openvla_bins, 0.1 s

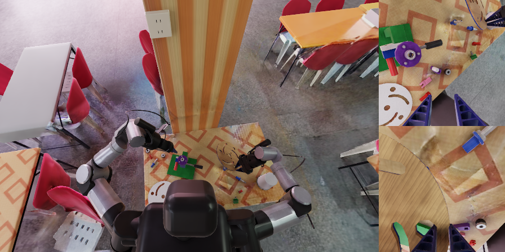R 316 287 1140, -32 48 82, 32 87 -38, 15. L -83 140 937, 57 37 74, 78 5 -62, 28. Camera 1314, -2 -48 -88

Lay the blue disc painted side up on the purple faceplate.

124 127 124 127 124 131 0 129 127 127 125 129 125 68
